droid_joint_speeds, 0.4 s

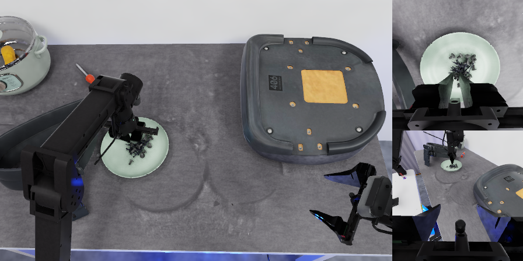R joints -30 70 53 -73 -55 -89, 228 -274 183, 42 71 -57, 86 -50 1, 87. L joints -15 133 114 -72 0 -5, 433 194 41, 0 1 -100, -17 -99 -1, 13. Camera 11 -17 850, 49 3 -87, 2 -100 -2

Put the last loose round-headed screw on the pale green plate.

[0.00, 0.00, 0.00, 0.00, 0.00, 0.00, 0.00, 0.01, 0.00, 0.00, 0.00, 0.00, 0.01, 1.00]
